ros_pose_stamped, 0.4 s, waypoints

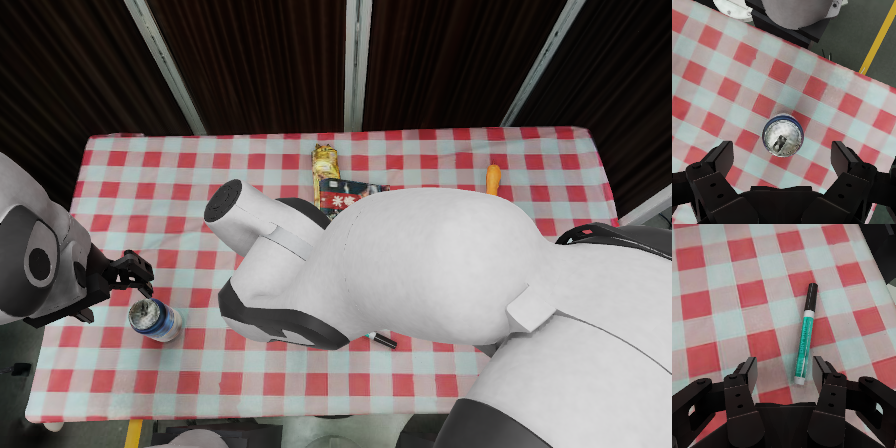R 310 20 85, -14 -45 -88, -98 19 6, 50. L 248 351 213, -18 -10 -98, -46 89 0, 85. Camera 108 -2 899, 39 3 -92, 5 -100 -1
right_pose: {position: {x: 0.3105, y: 0.0203, z: 0.0849}, orientation: {x: 0.623, y: -0.744, z: 0.129, w: 0.205}}
right_gripper: {position: 0.0497}
left_pose: {position: {x: 0.2484, y: 0.3513, z: 0.2131}, orientation: {x: 0.237, y: -0.966, z: 0.027, w: 0.100}}
left_gripper: {position: 0.0848}

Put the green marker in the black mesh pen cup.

right_pose: {position: {x: 0.2974, y: 0.0532, z: 0.0833}, orientation: {x: 0.541, y: -0.795, z: 0.156, w: 0.227}}
right_gripper: {position: 0.0496}
left_pose: {position: {x: 0.2482, y: 0.3514, z: 0.2130}, orientation: {x: 0.237, y: -0.966, z: 0.027, w: 0.101}}
left_gripper: {position: 0.0850}
